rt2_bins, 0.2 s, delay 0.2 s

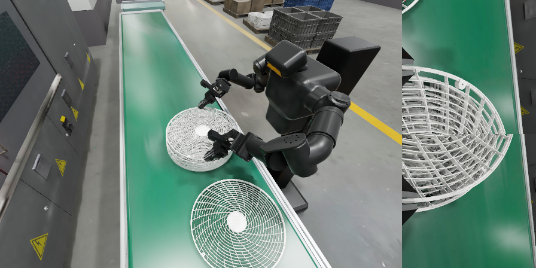R 351 -383 175, 68 -15 -72, -21 -98 0, 7. L 452 62 174, 68 -15 -72, -22 -98 1, 7. Camera 655 615 973, -20 -66 -72, -95 30 0

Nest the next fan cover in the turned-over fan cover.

0 129 137 128 128 128 128 255 128 137 128 128 128 128 255
